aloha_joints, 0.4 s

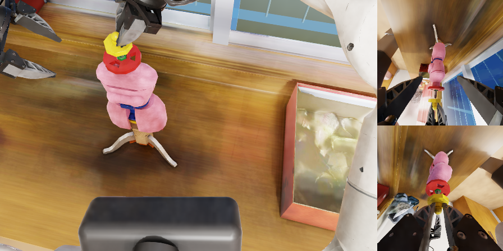R joints 42 -83 -34 -63 -101 -19 -77, 422 105 412, -15 48 -86, -95 -32 -1, 17. L joints -64 -44 81 -82 94 5 74, 426 238 358, 8 -68 -73, 99 11 1, 82. Camera 0 -25 854, 49 2 -87, 2 -100 -1
[-1.117, -0.776, 1.411, -1.433, 1.638, 0.093, 1.300, 0.99, 0.725, -1.443, -0.588, -1.095, -1.757, -0.331, -1.339, 0.20]

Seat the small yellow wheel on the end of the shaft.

[-1.117, -0.776, 1.411, -1.433, 1.638, 0.093, 1.300, 1.00, 0.737, -1.451, -0.629, -1.109, -1.714, -0.304, -1.317, 0.00]
